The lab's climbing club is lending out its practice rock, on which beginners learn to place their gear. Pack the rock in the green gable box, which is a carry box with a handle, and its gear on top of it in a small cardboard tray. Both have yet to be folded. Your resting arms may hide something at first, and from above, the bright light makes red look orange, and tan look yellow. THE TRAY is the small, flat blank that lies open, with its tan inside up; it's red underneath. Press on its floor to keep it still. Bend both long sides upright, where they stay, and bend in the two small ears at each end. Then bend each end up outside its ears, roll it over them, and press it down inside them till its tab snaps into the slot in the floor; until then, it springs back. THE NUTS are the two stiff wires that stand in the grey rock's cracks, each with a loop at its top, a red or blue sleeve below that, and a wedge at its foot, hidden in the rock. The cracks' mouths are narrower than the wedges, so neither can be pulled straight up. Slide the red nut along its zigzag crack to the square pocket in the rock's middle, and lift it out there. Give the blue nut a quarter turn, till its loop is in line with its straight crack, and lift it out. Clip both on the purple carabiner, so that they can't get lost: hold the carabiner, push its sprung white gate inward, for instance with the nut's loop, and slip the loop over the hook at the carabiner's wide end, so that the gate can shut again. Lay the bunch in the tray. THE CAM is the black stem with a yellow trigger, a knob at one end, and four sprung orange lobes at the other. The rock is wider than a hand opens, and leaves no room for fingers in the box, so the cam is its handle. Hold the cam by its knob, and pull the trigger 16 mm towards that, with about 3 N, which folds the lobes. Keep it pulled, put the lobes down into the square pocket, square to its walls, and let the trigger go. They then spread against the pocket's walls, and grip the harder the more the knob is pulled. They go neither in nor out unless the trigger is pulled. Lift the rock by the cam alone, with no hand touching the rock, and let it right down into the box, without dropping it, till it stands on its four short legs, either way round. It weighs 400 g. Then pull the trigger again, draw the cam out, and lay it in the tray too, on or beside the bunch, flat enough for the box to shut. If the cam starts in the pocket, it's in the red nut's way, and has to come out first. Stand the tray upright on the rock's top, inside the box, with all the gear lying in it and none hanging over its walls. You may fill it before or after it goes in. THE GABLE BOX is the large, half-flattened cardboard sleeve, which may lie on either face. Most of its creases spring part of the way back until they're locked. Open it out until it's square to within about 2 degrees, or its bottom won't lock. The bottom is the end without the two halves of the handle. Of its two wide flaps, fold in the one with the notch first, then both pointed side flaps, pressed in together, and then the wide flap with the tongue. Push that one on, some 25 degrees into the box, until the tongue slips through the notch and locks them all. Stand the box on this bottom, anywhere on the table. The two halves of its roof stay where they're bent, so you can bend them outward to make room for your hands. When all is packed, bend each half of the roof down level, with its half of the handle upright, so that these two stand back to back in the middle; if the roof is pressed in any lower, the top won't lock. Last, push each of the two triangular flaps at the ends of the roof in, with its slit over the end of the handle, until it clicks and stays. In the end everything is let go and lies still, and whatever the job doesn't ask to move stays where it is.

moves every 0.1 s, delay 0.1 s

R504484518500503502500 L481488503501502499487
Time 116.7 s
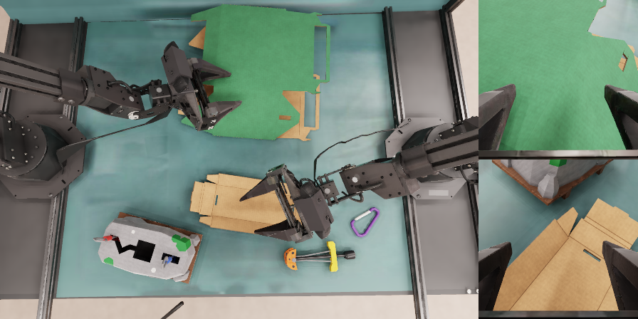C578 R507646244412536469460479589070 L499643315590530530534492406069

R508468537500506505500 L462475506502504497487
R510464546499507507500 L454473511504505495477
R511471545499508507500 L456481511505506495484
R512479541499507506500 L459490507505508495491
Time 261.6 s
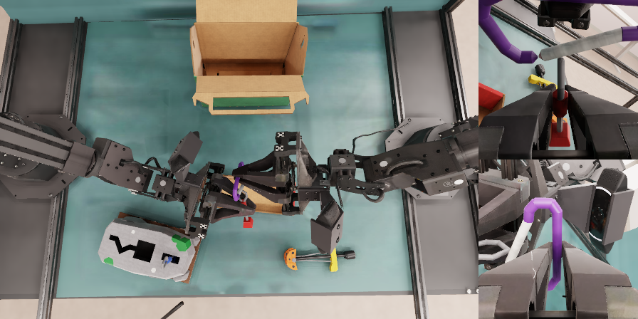C578 R500614261403526502480422559005 L508631249597506475484438423006

R500497500 L496496510
L496498509
L496499509
L498500506
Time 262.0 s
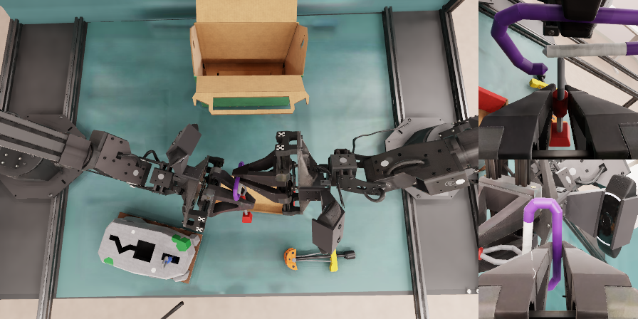C578 R500614261403525502481422559005 L508629251596505474483438423006

L500500502
hold
hold
hold
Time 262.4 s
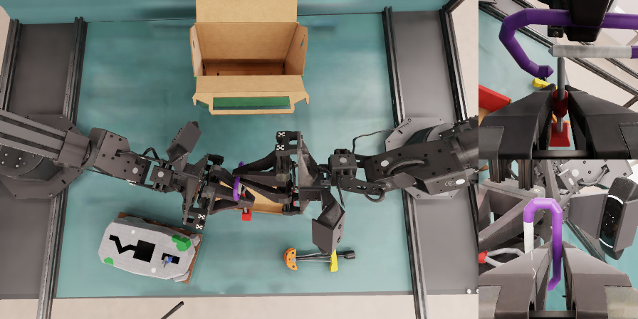C578 R500614261403525502481422559005 L508630252596507474484438423006

hold
hold
hold
hold
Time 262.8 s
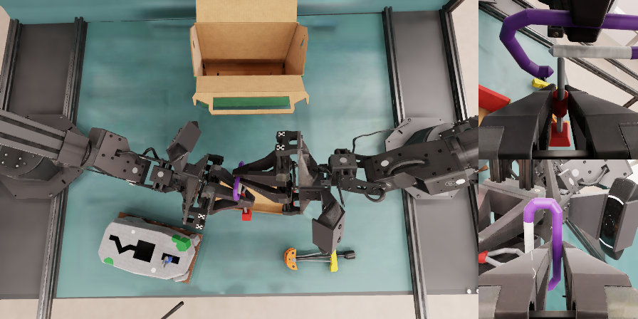C578 R500614261403525502481422559005 L508629252596506474484438424006

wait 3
L501505502
L502509504501500501495
L502510504
L502513505
L502514505
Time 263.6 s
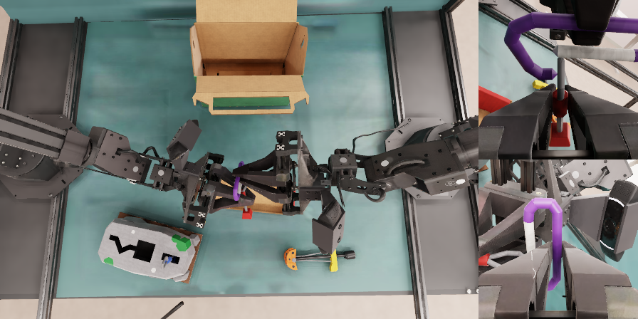C578 R500614261403525502481422559005 L508630253596506474484438424006

L502513504
L502513505
L503514506
L502510506
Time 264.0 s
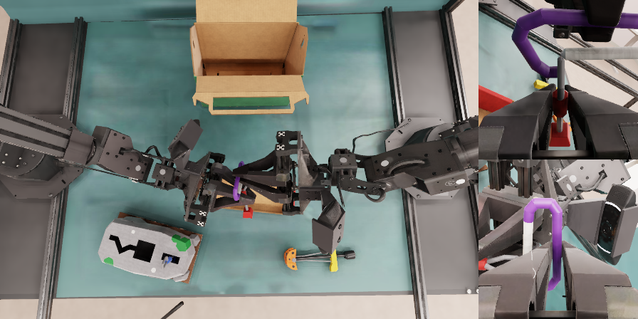C578 R500614261403525502481422559005 L508631253596505474483438424006

L501505503500499501495
L500504500
L500504499
L500504499
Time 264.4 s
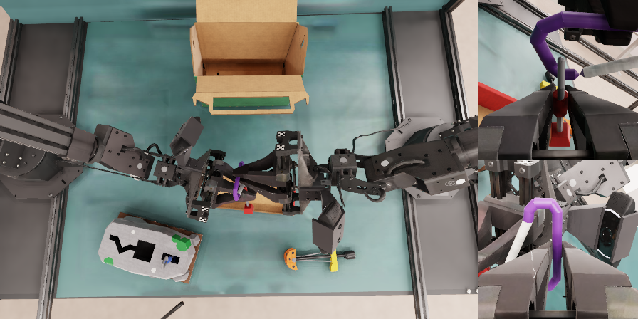C578 R500614261403525502481422559005 L509631255597506475484438424006

L500504499
L500504498
L500504499
L500504499
L500503499
L500503499
L500502499
L500503499
L500503499
L500502499
L500502499
L499503499
L499502499
L499503499
L499502499
L499502499
L499502499
hold
hold
L499502499
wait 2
L500503497
L500506496
L500508493500501501495
L499509493
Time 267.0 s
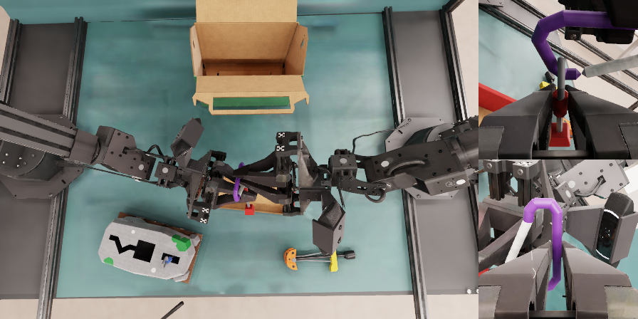C578 R500614261403526501480422559005 L509632255597505475484438423006

L500500500500500500495
R500498502 L500500500
R500498502 L500500500
R500498502 L500499500
R500498502 L500498500
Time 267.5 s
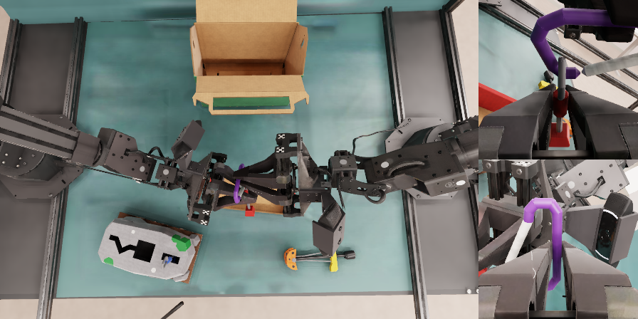C578 R500614260403526501480422559005 L509632254597505475483438423006

R500498502 L500496500
R500498502 L500496500
R500498502 L500495500
R500498502 L500494500
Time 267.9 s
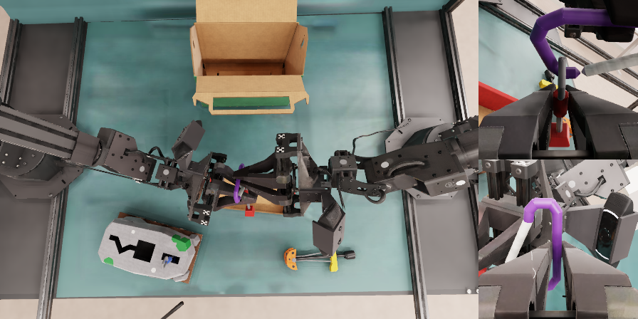C578 R500614260403526501480422559005 L509632254597506475484438423006

R500498502 L500494500
R500498502 L501493500
R500498502 L501494500
R500499501500500499496 L501492500499500498514
